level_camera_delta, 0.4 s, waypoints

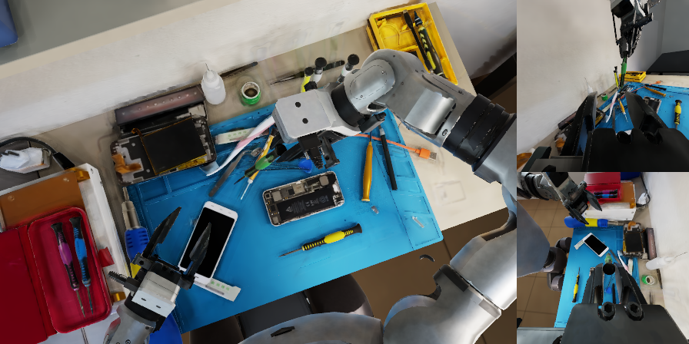R 28 664 143, -64 70 -31, -38 6 92, 15. L -88 701 55, 49 -5 87, 85 24 -47, 39. Camera 867, 0 99 17, 100 0 0

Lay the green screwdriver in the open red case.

R485496490499496509485 L520498507507508501501
